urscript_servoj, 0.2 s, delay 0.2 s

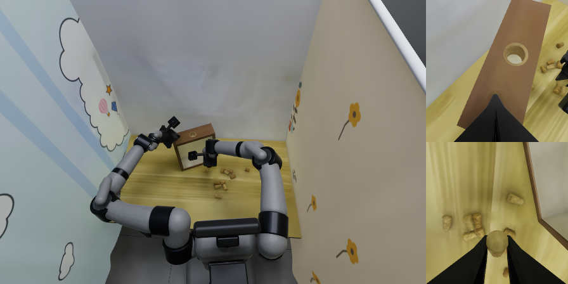R joints -91 6 -100 -75 58 42 -36, 430 39 149, -1 9 -100, 100 -4 -1, 21. L joints -57 65 -49 -103 54 31 -34, 531 188 281, 44 -57 -70, -81 -59 -2, 0. Camera -145 33 1277, 54 -2 -84, -6 -100 -2
servoj([-1.5932, 0.0987, -1.7370, -1.3040, 1.0158, 0.7284, -0.6277]) # right
rq_move(194) # right
servoj([-0.9882, 1.1413, -0.8559, -1.8033, 0.9380, 0.5457, -0.5982]) # left
rq_move(255) # left

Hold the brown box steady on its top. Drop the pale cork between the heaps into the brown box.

servoj([-1.6410, 0.4593, -1.5728, -1.4673, 1.1323, 0.3786, -0.6835]) # right
rq_move(209) # right
servoj([-0.9863, 1.1423, -0.8667, -1.8052, 0.9401, 0.5636, -0.6068]) # left
